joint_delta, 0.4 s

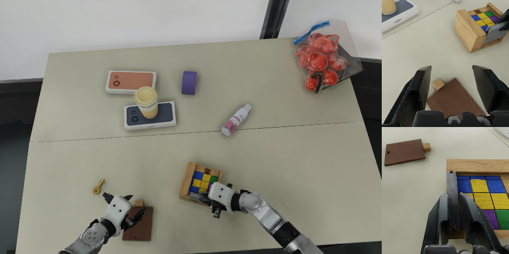R joints -40 -55 45 -8 45 20 33, 283 -19 71, 22 85 -47, 97 -25 0, 12. L joints 5 121 -38 -36 -82 -29 -4, 251 165 122, 68 -52 -53, -61 -79 0, 50. Camera 48 -8 1058, 43 3 -90, 3 -100 -2

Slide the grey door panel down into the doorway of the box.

R498498499501502500502515 L500500500500500500500499
